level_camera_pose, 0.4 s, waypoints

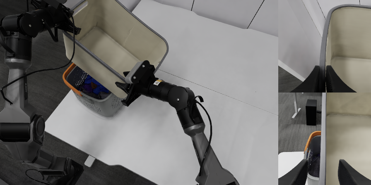R -55 564 390, -77 37 52, 54 -4 84, 39. L -239 445 585, 26 46 85, 82 36 -44, 7. Camera 942, 0 86 52, 100 0 0
R486641348423537552554496584039 L440611396526546585582536456007

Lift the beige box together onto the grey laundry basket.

R500631337423535553555493583040 L437614399528547584584531455000
